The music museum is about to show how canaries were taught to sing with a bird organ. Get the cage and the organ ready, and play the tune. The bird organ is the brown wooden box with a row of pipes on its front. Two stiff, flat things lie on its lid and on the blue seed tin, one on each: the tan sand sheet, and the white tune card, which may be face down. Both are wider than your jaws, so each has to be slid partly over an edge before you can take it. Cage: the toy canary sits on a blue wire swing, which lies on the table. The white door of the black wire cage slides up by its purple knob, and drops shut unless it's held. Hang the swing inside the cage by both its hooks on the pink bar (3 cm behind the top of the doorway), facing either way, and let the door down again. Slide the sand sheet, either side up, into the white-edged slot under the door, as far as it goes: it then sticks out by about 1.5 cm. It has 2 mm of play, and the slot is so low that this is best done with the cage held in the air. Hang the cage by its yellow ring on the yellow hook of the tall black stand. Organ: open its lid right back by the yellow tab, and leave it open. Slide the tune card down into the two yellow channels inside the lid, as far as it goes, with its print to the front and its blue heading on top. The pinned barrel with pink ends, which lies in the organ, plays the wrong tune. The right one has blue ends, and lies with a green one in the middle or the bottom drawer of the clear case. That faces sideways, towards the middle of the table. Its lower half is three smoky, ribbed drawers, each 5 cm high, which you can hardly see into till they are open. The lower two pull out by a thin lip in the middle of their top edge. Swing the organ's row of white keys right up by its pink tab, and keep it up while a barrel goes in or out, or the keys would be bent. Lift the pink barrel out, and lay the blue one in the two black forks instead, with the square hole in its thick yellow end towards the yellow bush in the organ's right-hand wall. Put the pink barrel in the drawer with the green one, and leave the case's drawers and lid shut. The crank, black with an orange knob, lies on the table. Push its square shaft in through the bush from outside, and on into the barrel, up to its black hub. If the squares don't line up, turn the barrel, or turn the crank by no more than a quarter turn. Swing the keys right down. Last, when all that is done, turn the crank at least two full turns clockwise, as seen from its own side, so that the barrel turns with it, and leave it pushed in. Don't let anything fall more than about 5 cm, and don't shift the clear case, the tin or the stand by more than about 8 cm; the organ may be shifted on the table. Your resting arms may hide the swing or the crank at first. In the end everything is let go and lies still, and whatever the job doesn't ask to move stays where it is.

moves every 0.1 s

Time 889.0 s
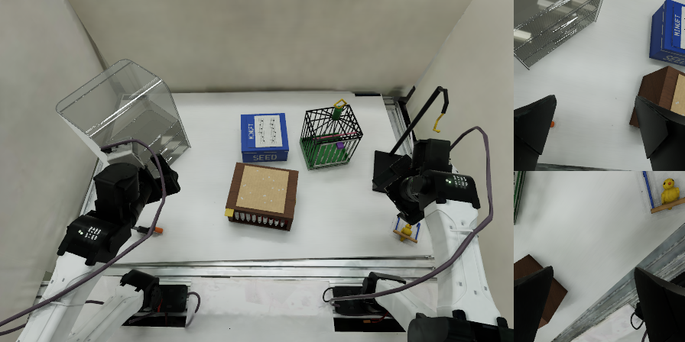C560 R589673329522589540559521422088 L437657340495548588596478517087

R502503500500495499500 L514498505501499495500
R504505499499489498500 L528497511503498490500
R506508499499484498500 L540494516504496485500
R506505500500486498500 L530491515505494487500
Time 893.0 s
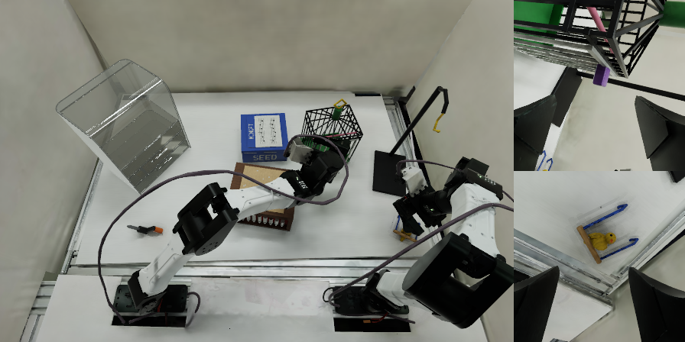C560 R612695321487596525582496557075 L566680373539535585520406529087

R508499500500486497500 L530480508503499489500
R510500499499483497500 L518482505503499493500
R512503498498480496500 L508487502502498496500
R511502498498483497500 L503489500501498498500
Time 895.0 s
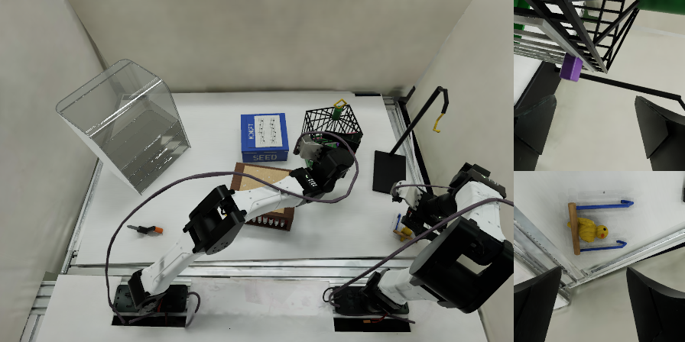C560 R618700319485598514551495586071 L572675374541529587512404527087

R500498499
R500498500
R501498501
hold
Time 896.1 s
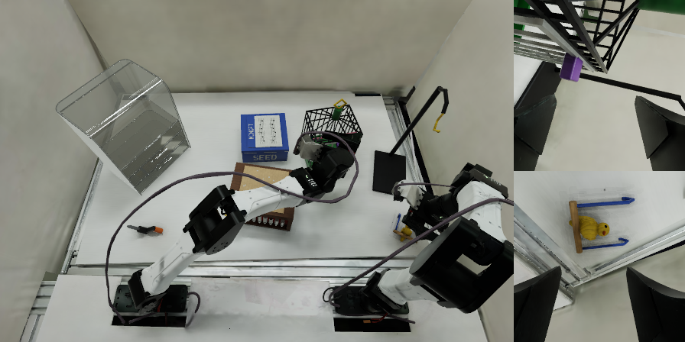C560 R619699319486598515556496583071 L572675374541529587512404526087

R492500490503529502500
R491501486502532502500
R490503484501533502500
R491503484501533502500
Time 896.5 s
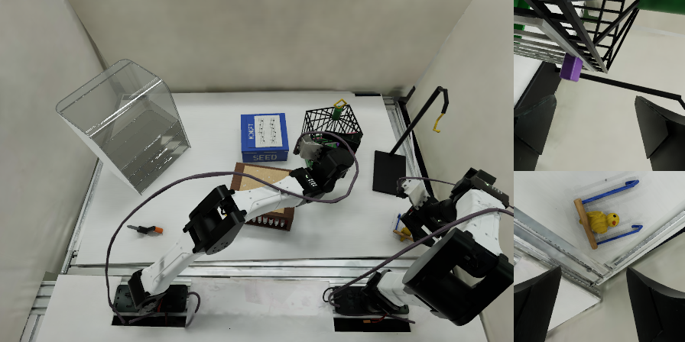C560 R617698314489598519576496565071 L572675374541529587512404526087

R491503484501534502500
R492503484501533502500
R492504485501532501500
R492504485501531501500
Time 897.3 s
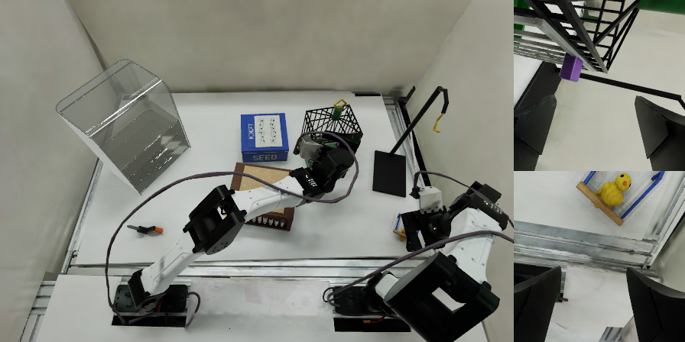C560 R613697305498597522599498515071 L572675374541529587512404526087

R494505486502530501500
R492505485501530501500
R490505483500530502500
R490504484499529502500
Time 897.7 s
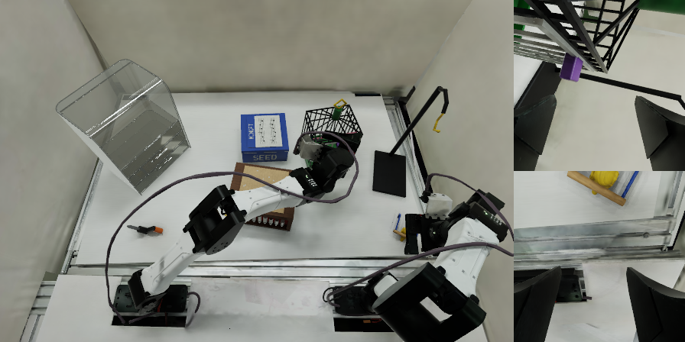C560 R611697300504597523599499489071 L572675374541529587512404526087

R490505483499530503500
R490506484499530503500
R490506485500530502500
R494505490501530501500
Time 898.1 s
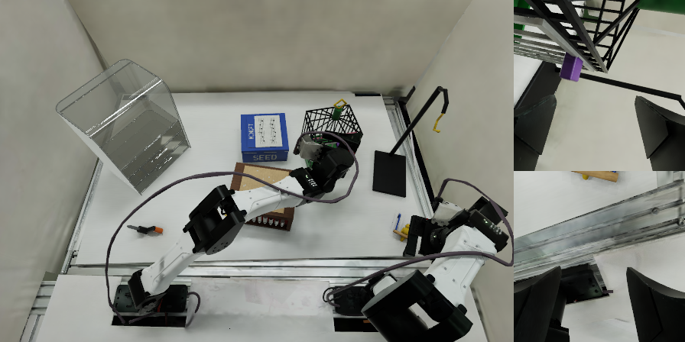C560 R609697296509597521593500464071 L572675374541529586512404526087

R498505495502531499500
R499506500501531500500
R499508504501530500500
R504504512503530499500
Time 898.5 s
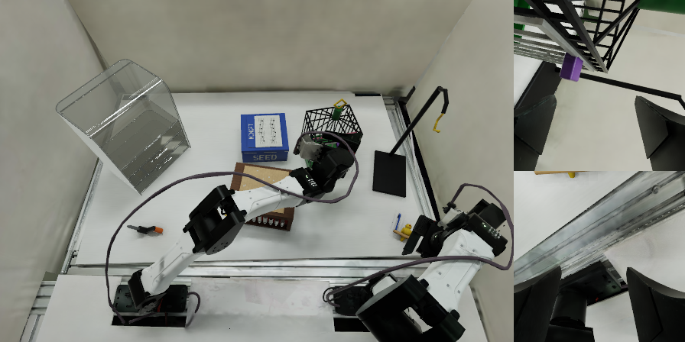C560 R609696295513597519580501440071 L572675374541529586512404526087

R509501518504530497500
R509501521504530498500
R510501523504531497500
R511500524504531497500
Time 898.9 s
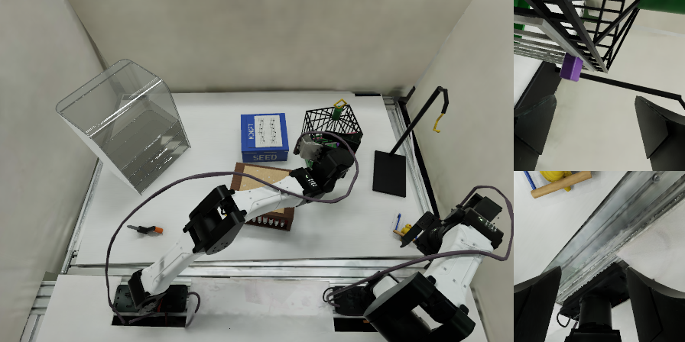C560 R608698298515598514562502422071 L572675374541529586512404526087

R512499525505531496500
R512498525505531496500
R512498524505530496500
R511498520505523496500
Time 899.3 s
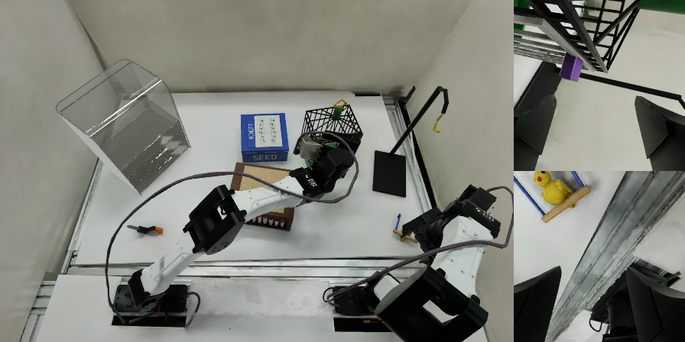C560 R609698303518598510541502409071 L572675374541529586512404526087

R511498518505521496500
R510499517504519496500
R509499518504519496500
R509498516503515496500
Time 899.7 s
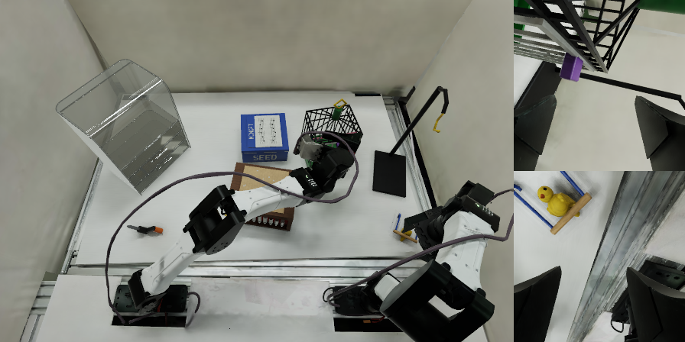C560 R610698306518598508525503403071 L572675374541529586512404526087

R507500514502514497500
R506502512500513498500
R504503510500510498500
R504502507500507497500
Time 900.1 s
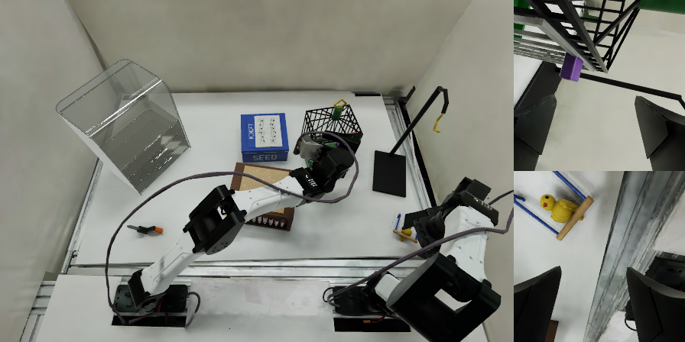C560 R610699307517598505515502401071 L572675374541529586512404526087

R505500506501505496500
R505499505501503496500
R505499505501502496500
R505499505501502496500
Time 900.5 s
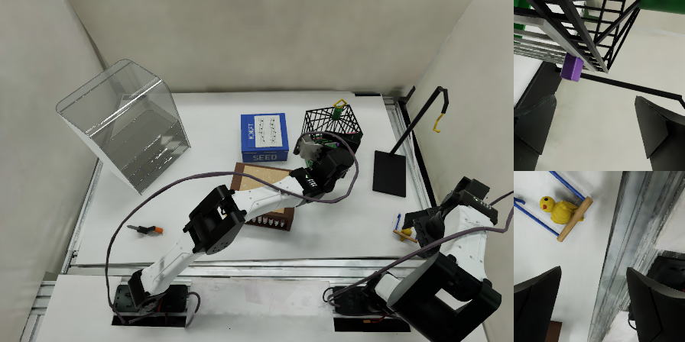C560 R610699308518598504513502401071 L572675374541529586512404526087

R505499505501502496500
R505499504501501497500
R504499503
R502499502
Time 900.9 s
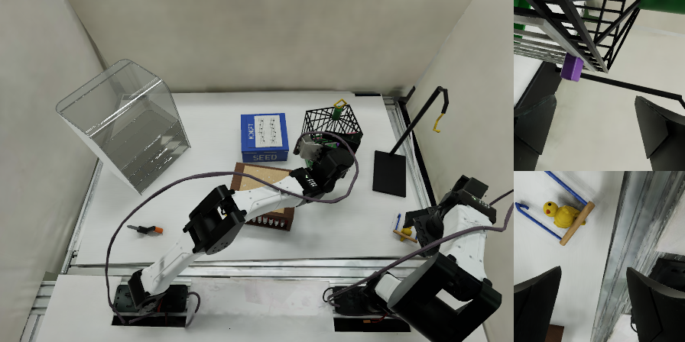C560 R611699308521598504512502401071 L572675374541529586512404526087

R501499502
hold
hold
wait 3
R499501503500508501500
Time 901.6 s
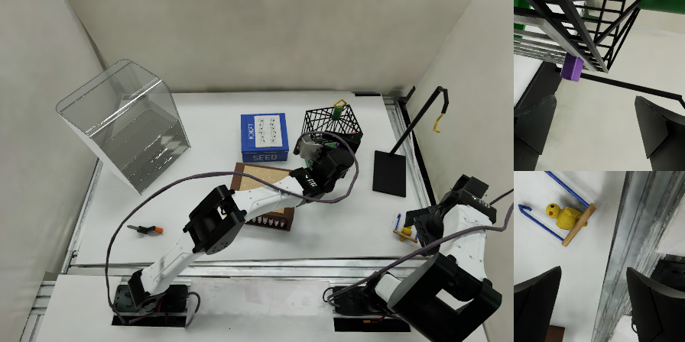C560 R611699309521598505511502401071 L572675374541529586512404526087

R500501507500517501500
R501502510500524502500
R501503511500529502500
R501503510499531502500
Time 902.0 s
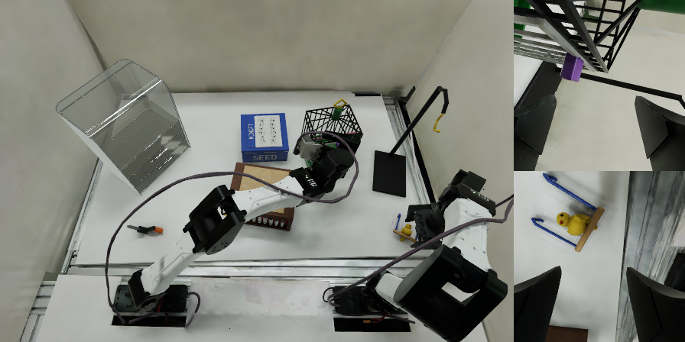C560 R612699313521598502492504400071 L572675374541529586512404526087

R500503510499532502500
R499502505499525502500
R499502503498523502500
R498502501498521502500
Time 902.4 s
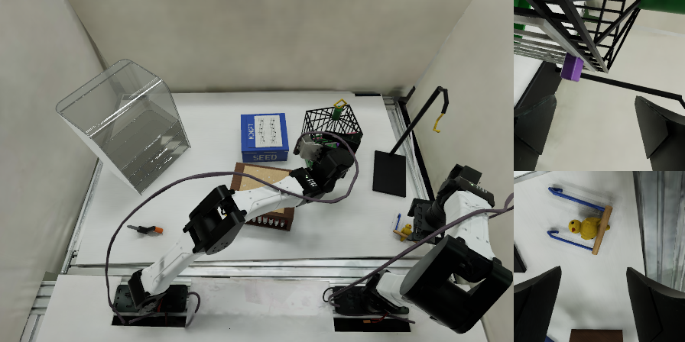C560 R613699317521598499469505405071 L572675374541529586512404526087

R498502502497520502500
R498503502497517502500
R499503501497514502500
R499503501497512502500
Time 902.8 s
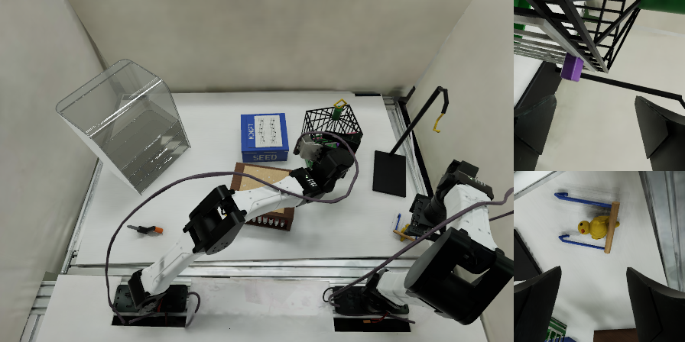C560 R613700321520598497456506411071 L572675374541529586512404526087

R499503500497510502500
R498502497497507502500
R497502494497505501500
R496502492497503501500
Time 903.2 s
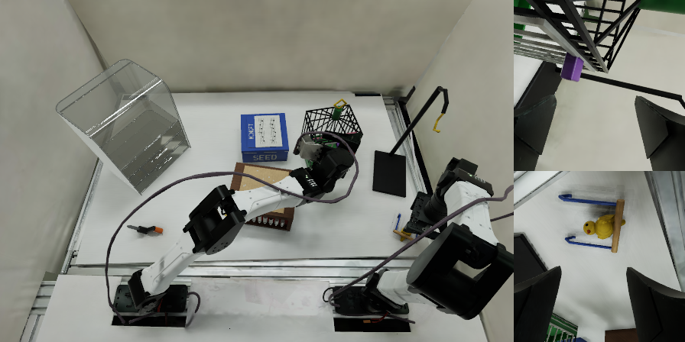C560 R614700322519598496450506414071 L572675374541529586512404526087

R496502492496502501500
R496502492496501502500
R496501492496501502500
R497501494497500501500
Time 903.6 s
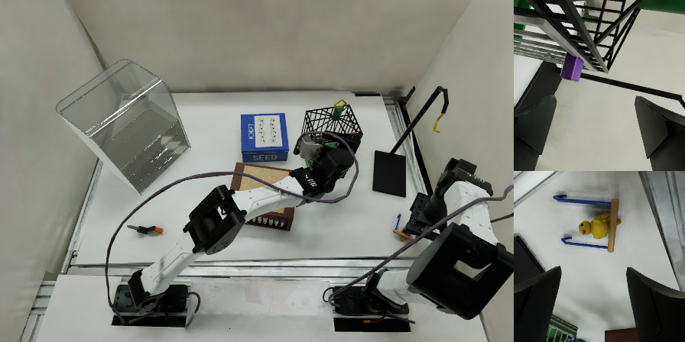C560 R613700321519598494449504414071 L572675374541529586512404526087

R499501496
R500501498
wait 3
R492502496500492502500
R484503493499483503500
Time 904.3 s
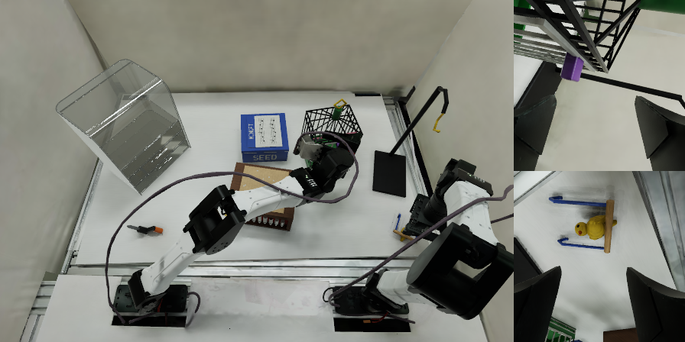C560 R613700320518598492450503413071 L572675374541529586512404526087

R478502490498476503500
R474502489498470504500
R474499489499469503500
R474500488499468503500
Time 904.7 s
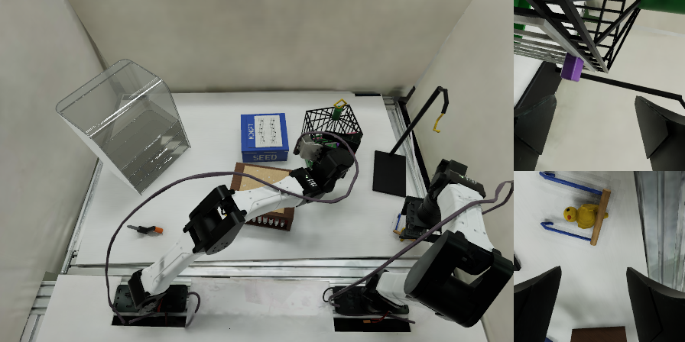C560 R608700318519598494473500404071 L572675374541529586512404526087

R474501487498467503500
R475501487498467504500
R477501487498467503500
R478502486498468503500
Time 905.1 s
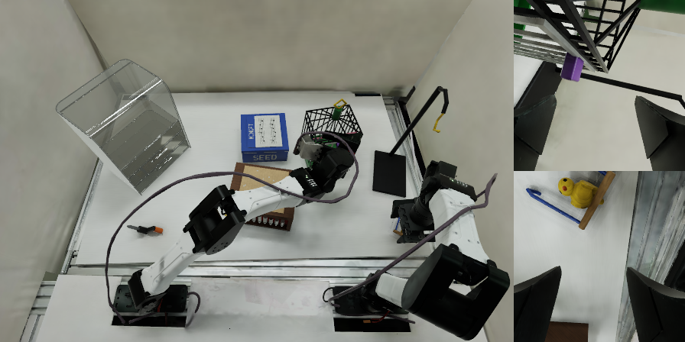C560 R602699316520598498501498400071 L572675374541529586512404526087

R479502486498468503500
R480502486499469503500
R481503487499470503500
R481503486498469503500
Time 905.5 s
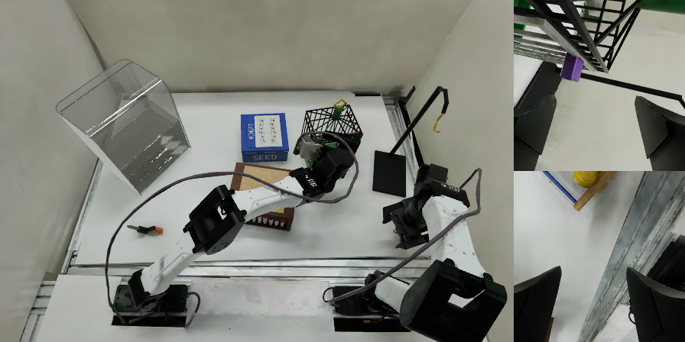C560 R598699312520598501528496404071 L572675374541529586512404526087

R484503488498469503500
R487503489497469504500
R495501494498470504500
R501498498499470505500
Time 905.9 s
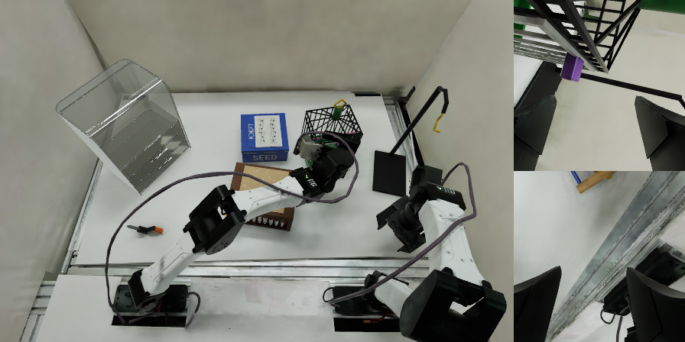C560 R595699310519598503553493415071 L572675374541529586512404526087

R504498499499470505500
R505498500498470505500
R506497501499470505500
R506497503500470506500
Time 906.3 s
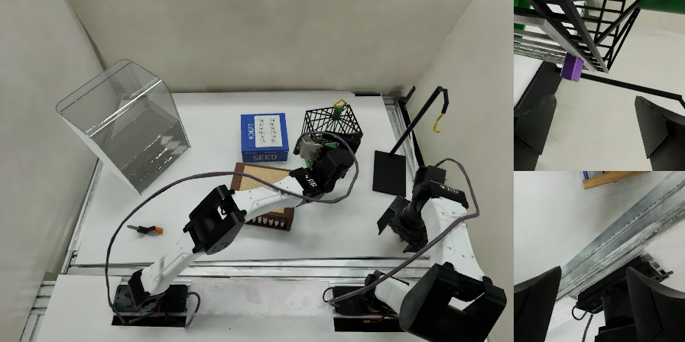C560 R597699308514599503573491432071 L572675374541529586512404526087

R507497503500470506500
R507497504501470506500
R508497505501469505500
R508497505502469505500
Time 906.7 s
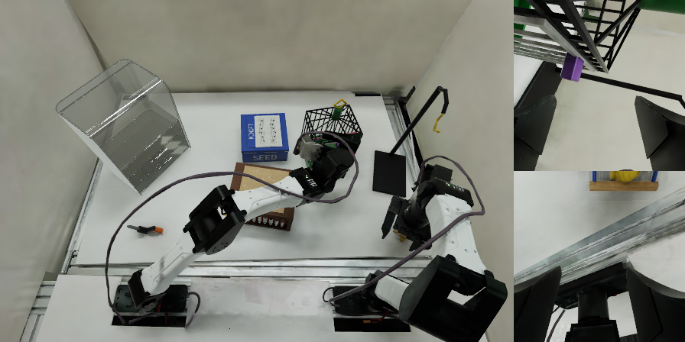C560 R600699308510600503588493453071 L572675374541529586512404527087

R509498506502469505500
R509498506503470506500
R509498507503470506500
R510498508504470505500
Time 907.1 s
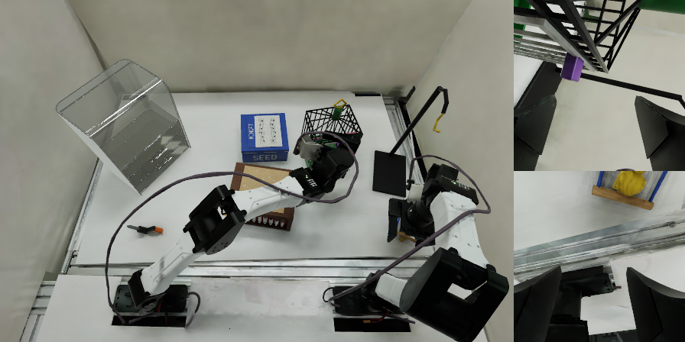C560 R603699308506600503597495477071 L572675374541529586512404527087

R510498509504469505500
R510499509505469505500
R510499510505469505500
R510499511506470505500
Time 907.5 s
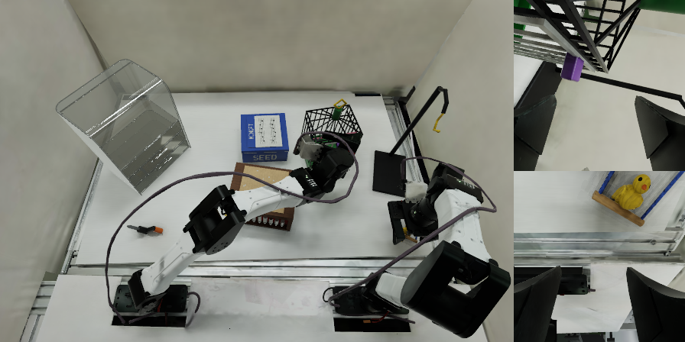C560 R606699309502600504600498504071 L572675374541529586512404527087

R509499512506471505500
R509499512506473505500
R506499511506477505500
R506499509506481504500
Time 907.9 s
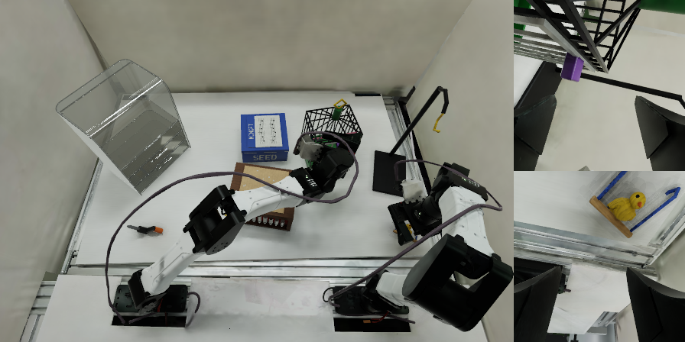C560 R609699310499600505597500526071 L572675374541529586512404527087

R506499508505484503500
R506499508505487503500
R504499508504491503500
R501499507504494503500
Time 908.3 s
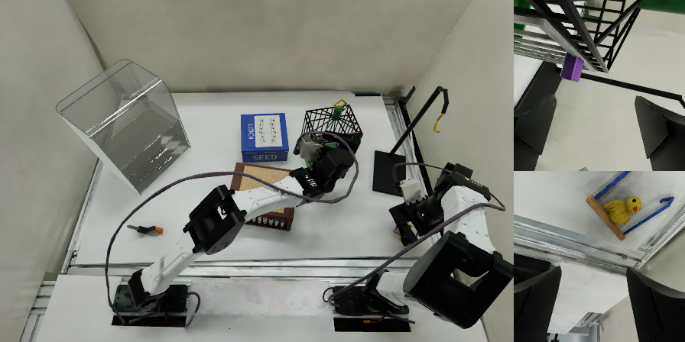C560 R611699310498600505593500536071 L572675374541529586512404527087

R499498507505497503500
R499498506505498503500
R499498506505498503500
R498498506505499503500
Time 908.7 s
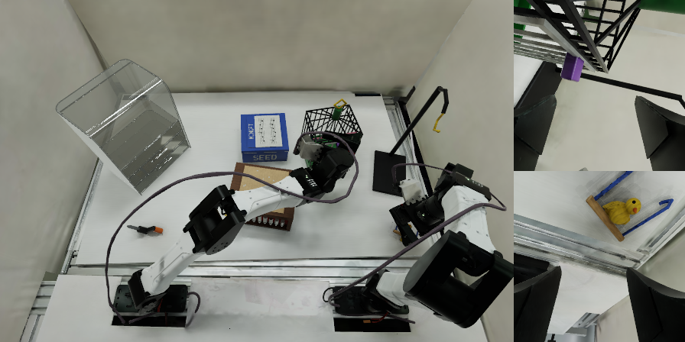C560 R612699311497600506593501538071 L572675374541529586512404527087

R498498506504499503500
R499498505503499502500
R500498504
hold
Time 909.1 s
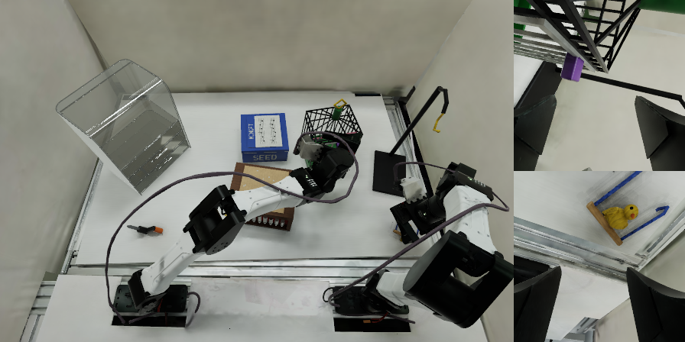C560 R611699312495599509592501539071 L572675374541529586512404527087

hold
hold
hold
R503501502501492500500
R507501504502484501500
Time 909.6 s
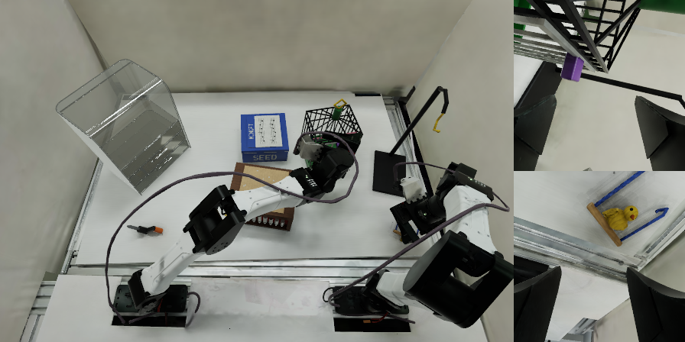C560 R612699312494599509591501541071 L572675374541529586512404527087

R509502506503476501500
R510502508504472502500
R509503509504470502500
R508503509505470502500
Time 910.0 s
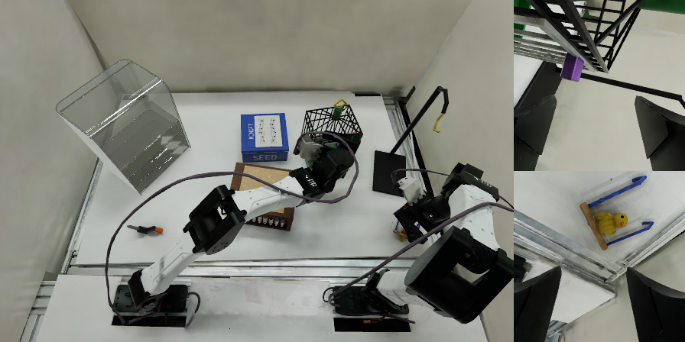C560 R615699315491599512579500561071 L572676374541529586512404527087

R505503507504477502500
R504503506503479502500
R504503506503480502500
R504503506503480502500
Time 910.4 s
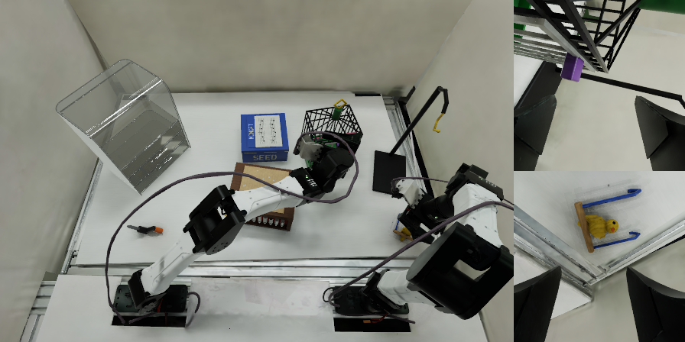C560 R617699317488598513565497576071 L572676374541529586512404527087

R504503505503481502500
R504503505503482502500
R503503503502487502500
R500503502501491502500
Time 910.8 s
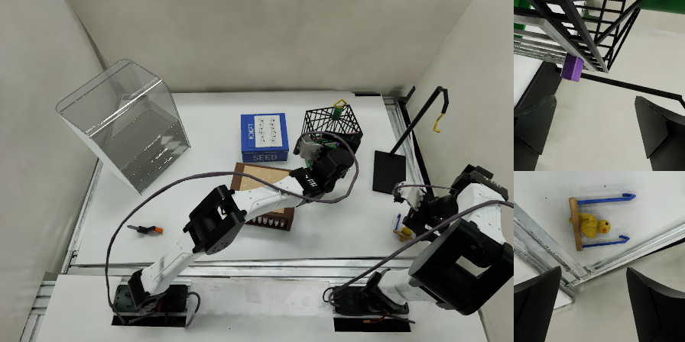C560 R619700318486598515553495584071 L572676374541529586512404527087

R498502500500495502500
R497502499500497502500
R497502499
R497502498
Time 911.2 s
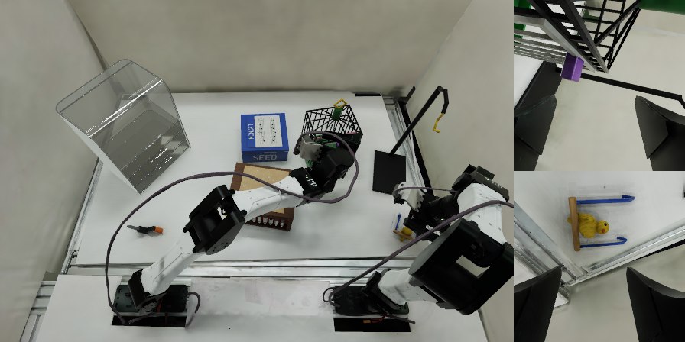C560 R619700318485598515551494586071 L572676374541529586512404527087

R497502498
R497502498
R498502499
R499501499
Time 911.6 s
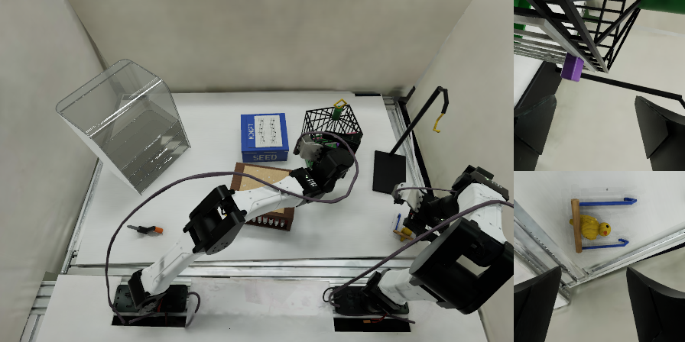C560 R619700318484598515550495586071 L572676374541529586512404527087

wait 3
R496514504501501501500
R493529507503502501500
R492532508503502502500
R492538509503502502500
R494536514505501501500
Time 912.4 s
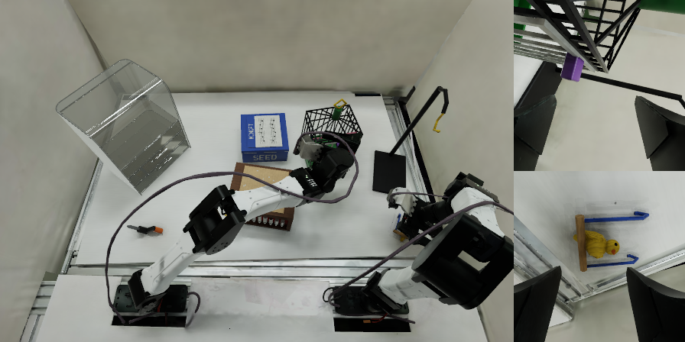C560 R617709318481597515551497586071 L572676374541529586512404527087

R492534512504501500500
R491530507502501501500
R493518505
R495510504
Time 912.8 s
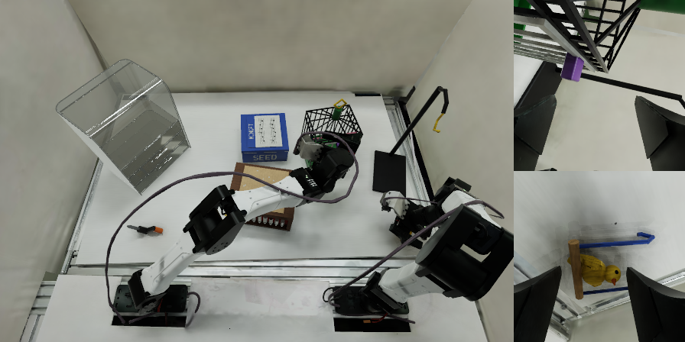C560 R615716320480596516551496586071 L572676374541529586512404527087

R495506502
R495504502
R495504501500500500494
R495503501500500500494
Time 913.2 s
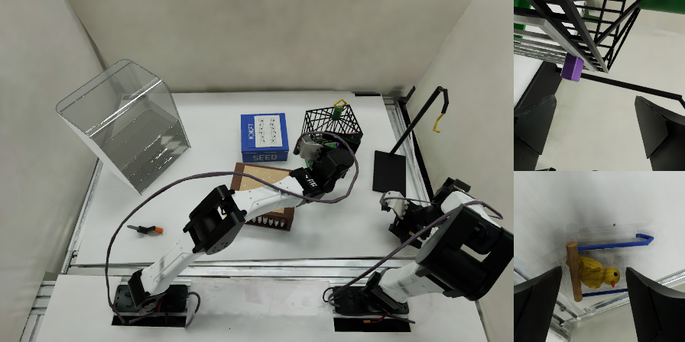C560 R615717320480596517552496586067 L572676374541529586512404527087

R495503501500500500488
R496503500500500500488
R498502500500501500488
R500500500500501500488
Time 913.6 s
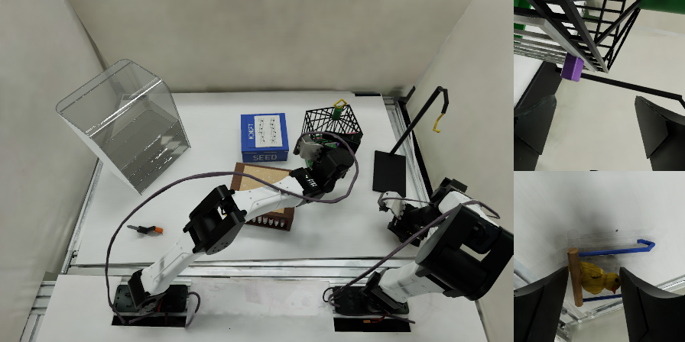C560 R614718320480596517552496586055 L572676374541529586512404527087

R500500500500501500488
R500500500500500500494
R499501500500500500488
R499502500500499501488
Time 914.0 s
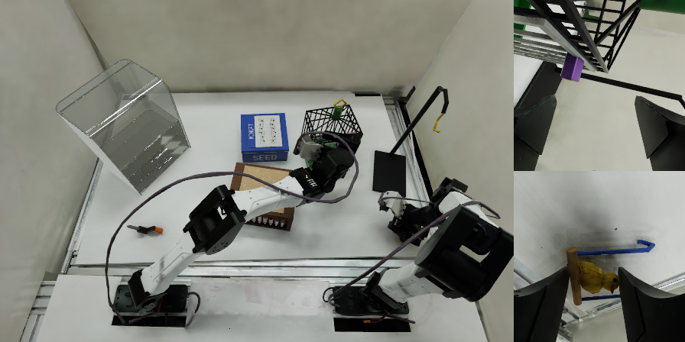C560 R614717320480597517552496585052 L572676374541529586512404527087

R499502499500499501494
R499502499499499501494
R498502499499499501494
R498502499499499501504
R497502497
R495502496498499502500
R496483498499499502500
